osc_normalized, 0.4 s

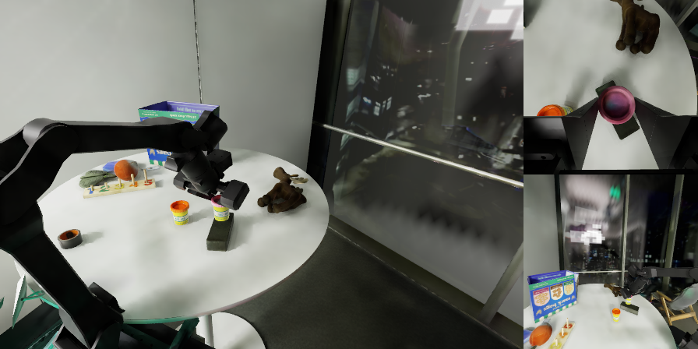R 348 -42 98, 52 -7 -85, -13 -99 0, 48. Camera -128 -343 452, 83 34 -44, 39 -92 4

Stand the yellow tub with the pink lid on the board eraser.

[-0.043, -0.018, -0.028, -0.010, -0.008, -0.011, 0.01]
